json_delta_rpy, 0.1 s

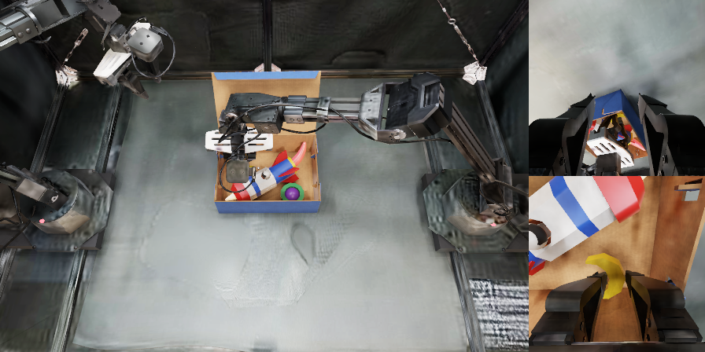R 134 64 39, 1 3 -100, 0 100 3, 19. L 226 254 202, -14 -31 -94, 90 -43 0, 42. Camera -295 -15 828, 43 2 -90, 1 -100 -2

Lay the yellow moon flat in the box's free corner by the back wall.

{"right": {"position": {"x": 0.0, "y": 0.1, "z": -1.6}, "grip": 0.07}, "left": {"grip": 0.68}}
